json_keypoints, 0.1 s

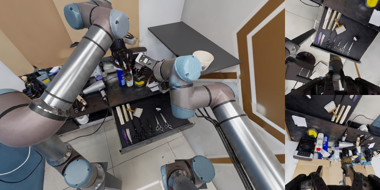R 386 -8 506, 64 47 -61, -59 81 0, 64. L 413 62 505, -33 -28 -90, 65 -76 0, 21. Camera -88 -5 921, 62 -2 -78, -3 -100 0
{"right": {"points": [308.4, -64.3, 578.3, 410.4, -42.3, 505.7, 361.0, 25.7, 505.5]}, "left": {"points": [451.9, 95.4, 613.1, 425.9, 46.5, 504.7, 399.7, 77.6, 504.7]}}

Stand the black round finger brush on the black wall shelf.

{"right": {"points": [295.7, -37.2, 574.4, 397.8, -5.4, 505.7, 343.9, 58.5, 506.1]}, "left": {"points": [452.0, 95.4, 613.1, 419.4, 54.3, 504.7, 406.4, 69.8, 504.6]}}
